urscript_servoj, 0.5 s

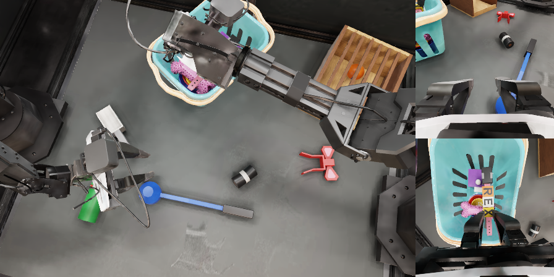R joints -14 49 -52 -22 95 100, 209 55 117, 32 -11 -94, -42 -91 -4, 25. L joints -31 -1 59 91 46 -136, -21 130 79, 41 -71 -58, -86 -50 1, 43. Camera -115 -29 700, 28 8 -96, 24 -97 -1
servoj([-0.2472, 0.8547, -0.9040, -0.3796, 1.6569, 1.7515]) # right
rq_move(164) # right
servoj([-0.5380, -0.0232, 1.0313, 1.5831, 0.8113, -2.3783]) # left
rq_move(99) # left

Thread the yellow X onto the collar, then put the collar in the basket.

servoj([-0.2621, 0.8926, -0.8905, -0.3857, 1.6330, 1.7640]) # right
rq_move(255) # right
rq_move(96) # left
